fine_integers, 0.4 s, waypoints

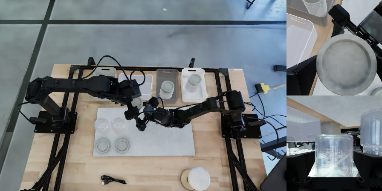R 52 63 109, 43 85 -31, -89 45 0, 74. L 49 63 204, 16 -47 -87, -95 -32 0, 72. Camera -301 17 1019, 43 1 -90, 3 -100 0
5235,6308,10880,-10248,16706,7436,7449,4932,6297,20367,22540,-16211,6029,7202

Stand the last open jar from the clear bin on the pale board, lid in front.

1849,6270,9122,-13707,14834,9823,6334,-3574,5496,18954,24101,-14292,6284,5908
